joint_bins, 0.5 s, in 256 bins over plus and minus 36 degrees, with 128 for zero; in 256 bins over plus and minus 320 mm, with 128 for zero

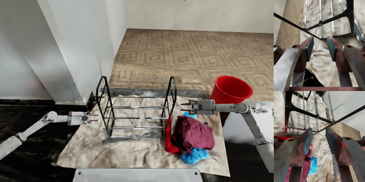R joints 118 -60 -100 -78 69 67 -98, 646 -301 363, 51 58 -64, 82 -9 57, 29. L joints -100 -60 121 -81 -74 39 106, 657 313 220, 45 -62 -64, -82 0 -58, 29. Torso joints 106. Base. Camera 113 1 1051, 71 0 -71, 0 -100 0

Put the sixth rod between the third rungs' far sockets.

done
